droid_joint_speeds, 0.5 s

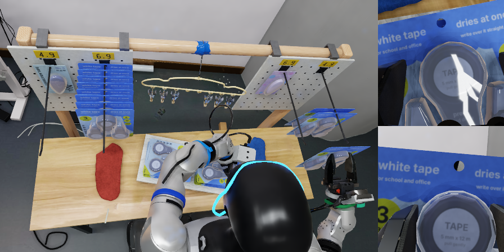R joints 20 -31 -33 -2 63 -35 46, 197 -341 333, 86 9 51, 5 -99 9, 47. L joints -87 2 -95 46 -49 22 -42, 242 -134 83, -16 -52 -84, -97 25 2, 63. Camera -5 194 939, 41 -19 -89, -4 -98 19

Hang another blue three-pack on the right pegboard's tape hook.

[-0.03, -0.03, 0.01, 0.00, -0.02, 0.02, -0.04, 0.65, 0.04, -0.02, -0.01, 0.06, 0.02, -0.04, 0.01, 0.65]
